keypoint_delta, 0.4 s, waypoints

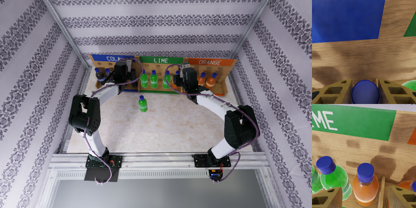R 138 650 572, -16 43 89, 98 0 17, 48. L -172 678 642, 17 44 88, 98 -1 -18, 26. Camera 848, -1 87 49, 100 1 0

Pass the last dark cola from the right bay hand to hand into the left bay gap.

R501503499505503500496503498 L499502500468503505520501495
